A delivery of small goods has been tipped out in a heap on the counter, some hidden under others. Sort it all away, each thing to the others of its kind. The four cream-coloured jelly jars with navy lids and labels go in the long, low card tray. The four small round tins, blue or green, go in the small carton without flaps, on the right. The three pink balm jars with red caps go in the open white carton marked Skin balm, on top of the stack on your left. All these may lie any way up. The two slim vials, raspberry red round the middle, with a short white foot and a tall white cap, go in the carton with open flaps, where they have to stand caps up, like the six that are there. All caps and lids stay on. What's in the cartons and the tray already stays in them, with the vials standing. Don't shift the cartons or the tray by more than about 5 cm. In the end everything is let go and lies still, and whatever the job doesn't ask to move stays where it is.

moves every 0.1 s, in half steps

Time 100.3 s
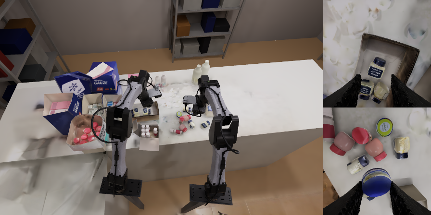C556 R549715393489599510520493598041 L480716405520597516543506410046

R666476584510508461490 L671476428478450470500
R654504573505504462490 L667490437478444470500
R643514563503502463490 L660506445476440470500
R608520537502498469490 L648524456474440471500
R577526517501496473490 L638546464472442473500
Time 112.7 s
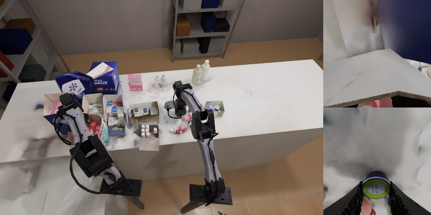C556 R525739401500600503505497600038 L388703357471595513511489599042

R507394494509530502490 L502374500536502525500
R539354500513556503490 L515350503538504525500
R566320515522576506490 L524346509535506521500
R614336518522596506490 L557354517525514511500
R659358519522612506490 L589364518516522499500
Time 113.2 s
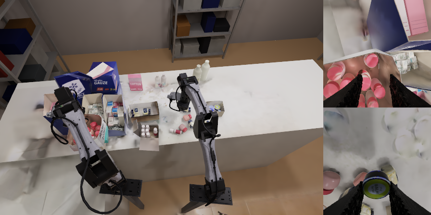C556 R532722404500600507540494591038 L392680357462588530516475595042

R684396520521620504490 L622368518509532492500
R686420521521620504490 L637378513503534487500
R675440528526618505490 L653418512503542487500
R668448533529616504490 L663454510505548487500
R658474535531610504490 L669496506497550484500
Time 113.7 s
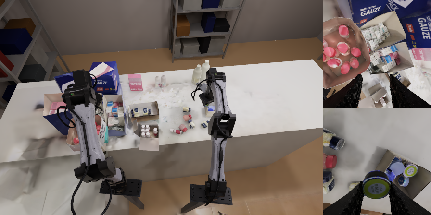C556 R568716407506599511591491539038 L420662363476588542542470586042

R649492541531604504490 L667506509497552484500
R616510540527582503490 L659530510493548485500
R587518537525564501490 L649556512489544484500
R552512532518540498490 L646572515489542486500
R530502527516524497490 L644570528497540486500
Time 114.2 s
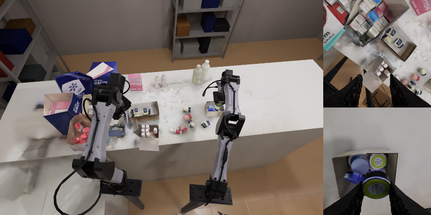C556 R586720409509599514600491496038 L451674364497594533567477571042

R519490525516512497490 L649570541503538485504
R517484525515508495490 L653570548505534485500
R516484519513506495490 L656572554505532485500
R516482519513504495490 L658574554503530485500
R515484515511502496490 L659574551503526483500
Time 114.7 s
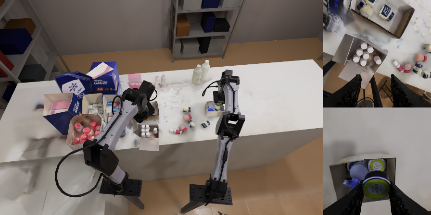C556 R587721412511598517599491492038 L478692368508596525582479554045

R510482510507502496490 L661574547503524483500
R506480507508500498490 L664574544501522485500
R503478504 L668572541499520486500
R503480504 L672566542499516486500
R502478500 L675552546503514483500
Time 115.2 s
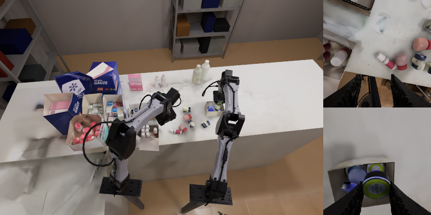C556 R588721413512598519599490492038 L506712373511598515589483543045

R502480498 L676546544503512483505
R500484498 L675546540499510484505
R502494498 L660544533497508486500
R502502498 L641540522496508491500
R499508496 L602526508494504493500
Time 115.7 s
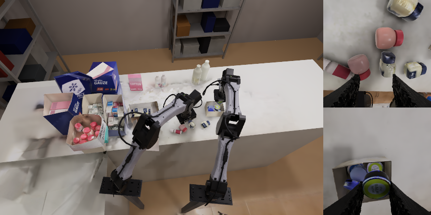C556 R588718413512597521599490491038 L536725381518597513591478536049

R500508498 L573516497495504497500
R498508498 L538504486494502499500
L522498487
L513496485
L514498487
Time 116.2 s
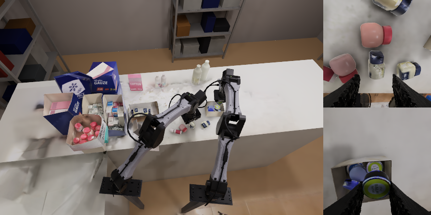C556 R588718413512597521599490491038 L541726382518598512591479537049

L516500489
L516500489
L516500491
L513500491
L507500496
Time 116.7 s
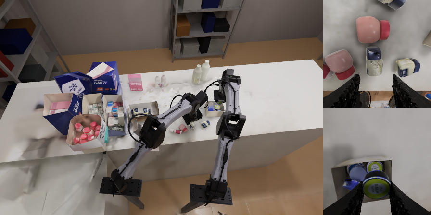C556 R588718413512597521599490491038 L543726380519598510591479536049

hold
hold
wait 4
R497504496496500501490 L501520504498500502500
R495508495 L503540504497500505500
R495534495490500502490 L505556503495502507500
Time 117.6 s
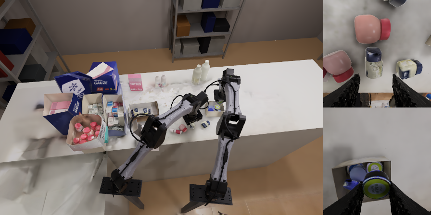C556 R588718413512597521599490491038 L544729380517598509591481536049

R494566493484500503490 L507562503495502507500
R494576491480500504490 L509550506497502505500
R494578491480500504490 L511536506
R494556493486500503490 L509516506
R495530497492500502490 L507504505
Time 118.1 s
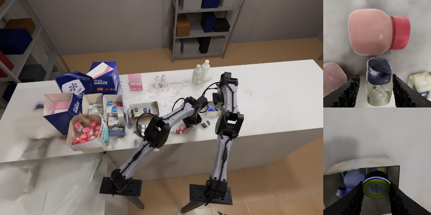C556 R588727412511598515599490492038 L544739380513599505592486537049

R496514499496500501514 L509498504504502497478
R495514497496500501508 L509498504504502497478
R495514497496500501505 L509498504504502497488
R495516497 L507498505
R495514495 L507500503
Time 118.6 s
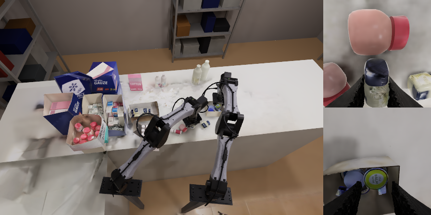C556 R588727413511598515599490492046 L544739380513599505592486537029

R495514497 L505500503
R497514496 L505500503
R498494498500500500500 L504484501504500497472
R500470498504500499500 L500470500504500497472
R500434500512500498500 L496434499505508497473
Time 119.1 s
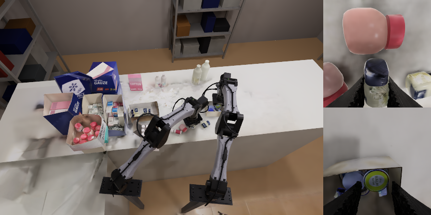C556 R588728412510599513599491492046 L545738380514599506592484536028

R500400500520500496500 L492400500505514495473
R498386500524500495500 L465360497507522494473
R498374500525500495500 L430342488504528499490
R498394498522500496500 L385350477499530506490
R499426496514500497500 L359338480501528504490
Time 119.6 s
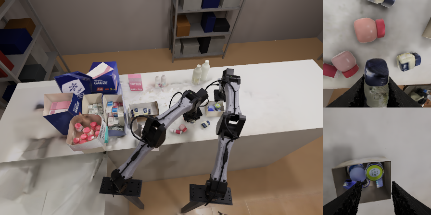C556 R588717413512597521599489491046 L540720380517598508596481523028

R499452494508500498500 L335352491504524499490
R499458494506500499500 L323378493502520502490
R499458496508500498500 L324430509502516502490
R500458498508500498500 L334472528502514502490
R500460498508500498500 L350516543502512500490
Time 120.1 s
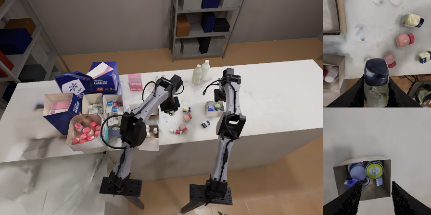C556 R588716413512597521599490491046 L507706384515599506597484518028

R498462498508500498500 L368534562507512496490
R500470500506500499500 L392538569511514494490
R500484500 L410534569514516491490
L438522557514516491490
R500508500 L455526540511514494490
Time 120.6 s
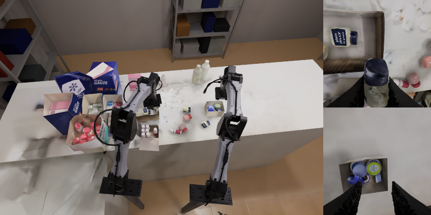C556 R588711412513596525599489491046 L486715398517598510597482514028

R500508500 L475520519505512495490
R500508502 L489518506502508498490
R500510502 L494512499497506496490
R500510502 L491510496
R500510502 L491510494
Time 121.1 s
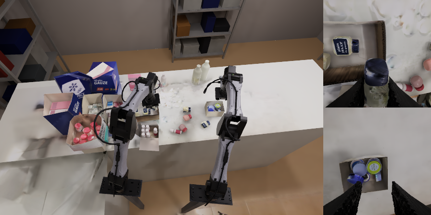C556 R588711412513596524599489491046 L485716400518598511598481510028

R500510502 L491506494
R500510502 L491506494
R500510502 L493504495
R500508502 L497500496
R500508502
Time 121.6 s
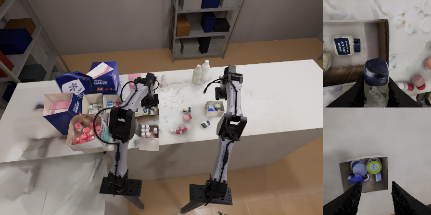C556 R588711412513596524599489491046 L484717399519598510598480509028

R500508502
R500510500
R500510500
R500510500
R500510500
R500508500
R500504500
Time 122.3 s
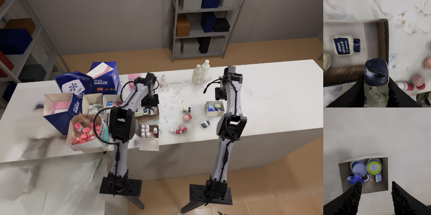C556 R588711412513596524599489491046 L484717399519598510597480509028

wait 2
L498518500496500503490
L496538503493500504490
L496558503489500504490
L496576501483500506490
L496582501483500506490
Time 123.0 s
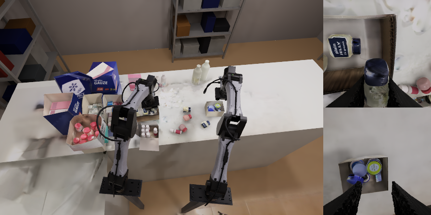C556 R588712412513596524599489491046 L484725399517598503598482511028

L496578503485500505490
L497562507489500504490
L500550508493500504490
L500530510
L500512512
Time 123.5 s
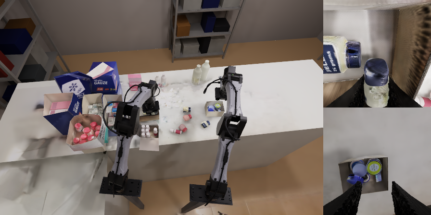C556 R588712412513596524599489491046 L484735398515599495598486512028

L501502514
L501502514
L501502514502500500514
L500502512502500500508
L500502512502500500506
L499502506
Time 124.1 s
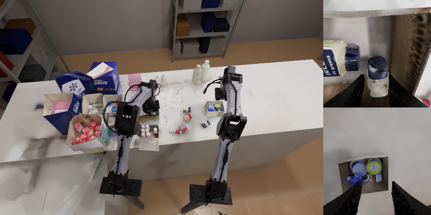C556 R588712412513596523599489491046 L484735399515599496598485512035

L497502505
L498502500
hold
L500480498504500499500
L500460498510500498500
L500416498516504497500
L500372498524506495500
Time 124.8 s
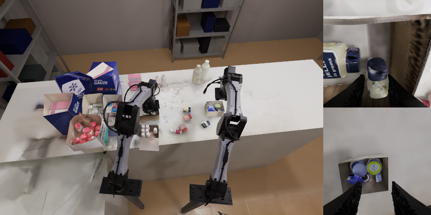C556 R588712412513596524599489491046 L484734400516599498598485511035

L512338489524520499500
L525318481523532501500
L556358456518548507506
L582412422509560513506
L607478396502572518509
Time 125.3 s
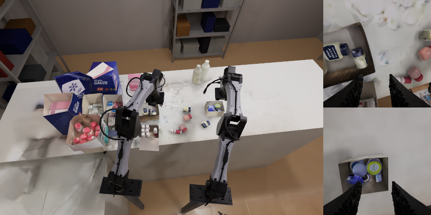C556 R588712412513596524599489491046 L495713398518598506598483486042

L620510398506580519506
L618534409509582516509
L616550419513582516507
L610550439517576511510
L606556450518572511506
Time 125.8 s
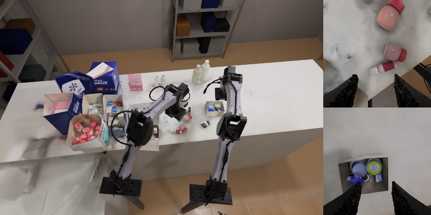C556 R588712412513596524599489491046 L520720380513599501578491438056

L580558463515556511509
L558556472511542512506
L526534489508524509500
L510514498507514505500
L500504502507506503500
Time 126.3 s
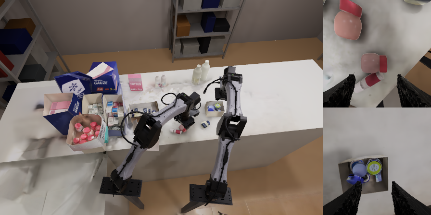C556 R588712412513596524599489491046 L530727374510599502562495422063

L500502502507504503500
L498502500505502503500
L498502498505502505500
L496502499
L495502497
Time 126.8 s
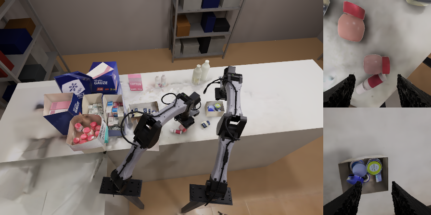C556 R588712412513596524599489491046 L530728375509600504562498422063

L497500496
L501496496
L504492497
L504492497
L504492497
L504494499
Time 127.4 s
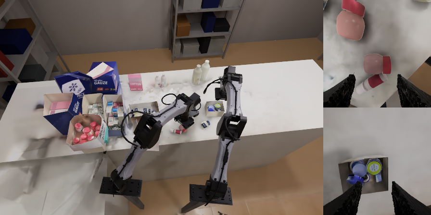C556 R588712412513596524599489491046 L529728375507600504562498421063

L502492500
L502494500
L502494500
L502494500
L500494500
L500494502
L500494502
L500494502
L500494502
L500494502
L500494500
L502514502496500501500
L504534501495500503500
L504552501493500506500
L504568501490500510500
L502578502488500511500
L502586500488500513500
L499570496490500510500
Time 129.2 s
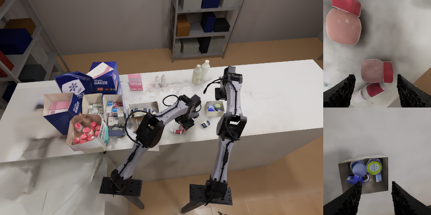C556 R588712412513596524599489491046 L530734375505600501562498421063

L500550498493500507500
L502540500495500505481
L502540500495500505481
L502540498495500505489
L502540498493500506500
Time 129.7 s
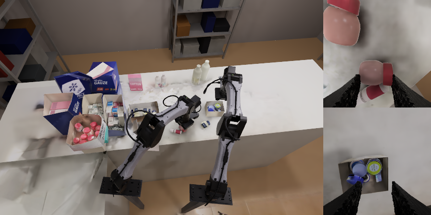C556 R588712412513596524599489491046 L530735375505600501562498421047

L500538498493500506500
L497538496493500506500
R489486488501512504500 L494524491495500505460
R481472475502524508500 L494508491498500502460
R458454443501544516500 L492472491500500498460
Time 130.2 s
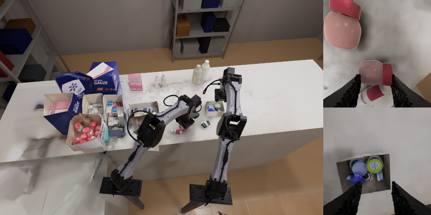C556 R587714409512597519599491485046 L531735376505600501562498421046

R434426417506562521500 L488438490501498496460
R409424396509574525505 L461394488505494495460
R397438394513582526505 L434352485506488491490
R406494409510586527505 L398326478508480490460
R420544427508588527500 L369320476508474488495
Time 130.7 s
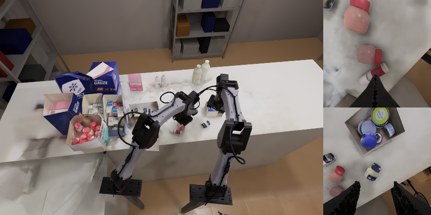C556 R571709387506599513584502446051 L524721375508600505564499423000

R444586456503592524500 L347340472508468490500
R461604479504594522500 L341364469506466491500
R479578508509580516500 L343380461504464491500
R488554519511564512500 L347386460504462491500
R491520526512542508500 L346386458504458491500
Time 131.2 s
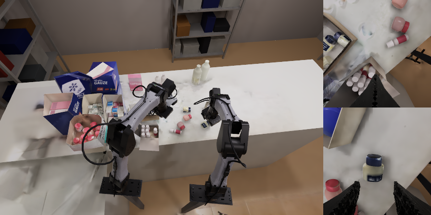C556 R566726381502600510551507414051 L496698374511599513579500438000

R491510518507526505500 L347388452504456491500
R493510506501514504500 L348392445504454491500
R491510498499508504500 L349396441502452491500
R491510496496504503500 L353396438510450490500
R493510493 L357392441520448486500
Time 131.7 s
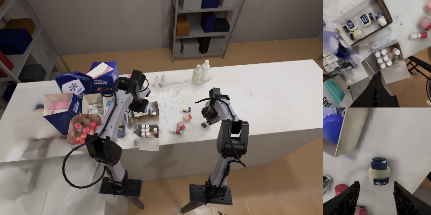C556 R566727383502599513543511410051 L466682371508597522594500466000

R493506495 L360388443532444485500
R493506495 L360388443538440486500
R495506495 L358412445533436489500
R497506496 L355436448527434490500
R500504498 L360478453509434492500
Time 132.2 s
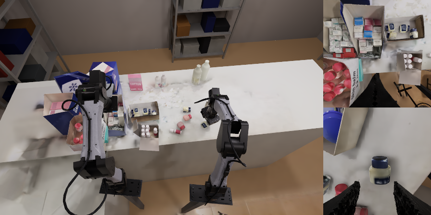C556 R565727383501599513543511410051 L433668365498592538600499508000

L365508456496436491500
L386536460494444489500
L401560465494450489500
L432556477500464492500
L451536492512474498500
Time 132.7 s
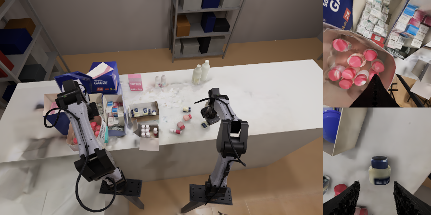C556 R565728383501599512543511410051 L410679358490596527591498541000

L472506504516484501500
L486488503517490503500
L496476503517494503500
L502478498515494501500
L503478495515494501500
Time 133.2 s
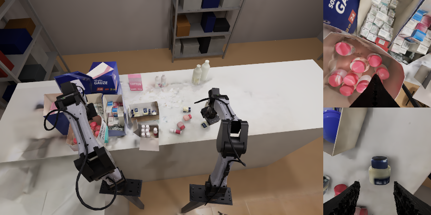C556 R565728383501599512543511410051 L408682359489595528590497544000

L503478493514494499500
L505480493512496500500
L505482493508498500500
L504492497
hold
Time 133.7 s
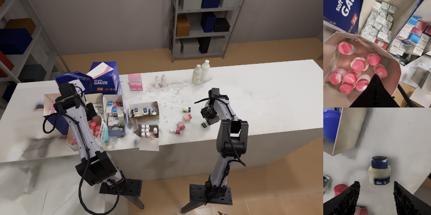C556 R565728383501599512543511410052 L408679358488593533589495546000

hold
hold
hold
R500518498494498501500
R497538496488498502500
R497556496484498503500
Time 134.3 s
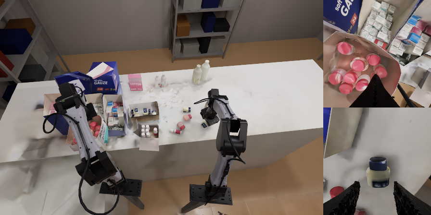C556 R565732382501600508543507410052 L408679359488594533589495546000

R498558498484498501500
R499544504488498500500
R500530510492498502500
R498512513
R500500510
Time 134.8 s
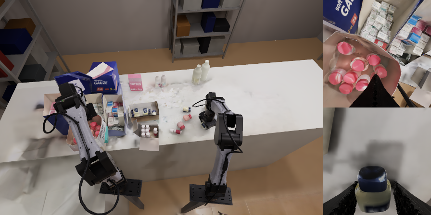C556 R565741381499600499543499409052 L408679358488594533589495546000

R500494508
R500494508
R500494508
R501494506
R501496504
hold
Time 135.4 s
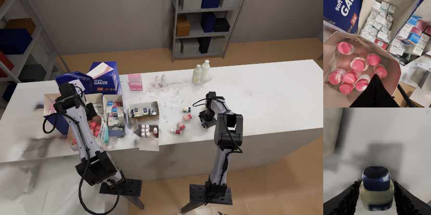C556 R565740382499600500543501410052 L408679358488594533589495546000

hold
hold
hold
hold
hold
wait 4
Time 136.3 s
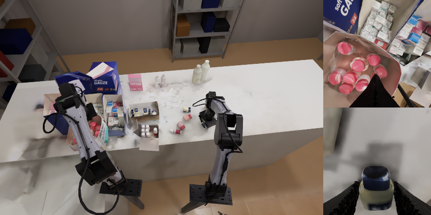C556 R565740382499600500544500410052 L408679359488594533589495546000

R500500500502500500483
R500500500500500500483
R500500500500500500491
hold
hold
hold
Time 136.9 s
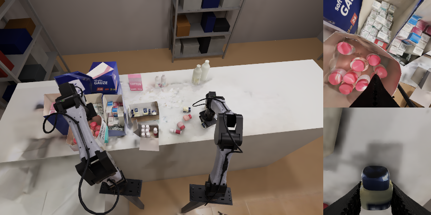C556 R565740382499600500544500410039 L408679359488594533589495546000

R500486500504500499462
R500470500510500498462
R492442502514494499463
R484412503518488498463
R438390508522470500463
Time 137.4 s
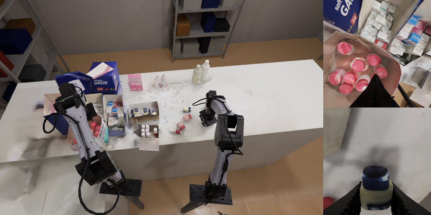C556 R564736382499600503546503411038 L408679359488594533589495546000

R399382515524456499490
R360392522527442501490
R346406523527436501490
R345416521527436501490
R348420525527438503490
